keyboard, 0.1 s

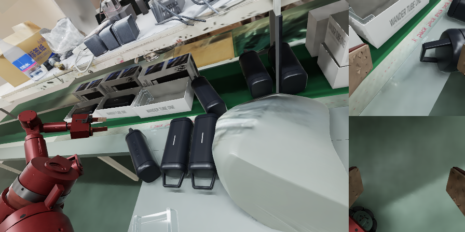R 416 858 -214, 23 93 28, 77 0 -64, 74. L -594 432 551, 72 62 32, 41 0 -91, 74. Base. Head 46 56. Camera 628, -31 66 69, 91 42 0

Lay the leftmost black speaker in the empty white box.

L> x4
